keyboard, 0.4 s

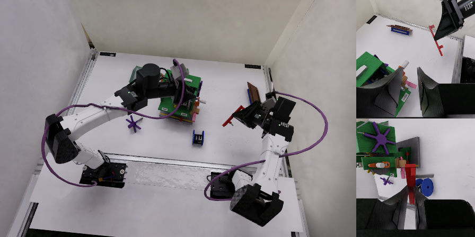R 265 697 390, -35 57 74, 66 71 -24, 10. L 67 600 432, 95 17 26, 27 -7 -96, 28. Camera 922, 2 88 47, 100 -2 0

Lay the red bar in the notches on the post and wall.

R> a33 r29 w10 i7 e5 j6 x10 L> w1 x1
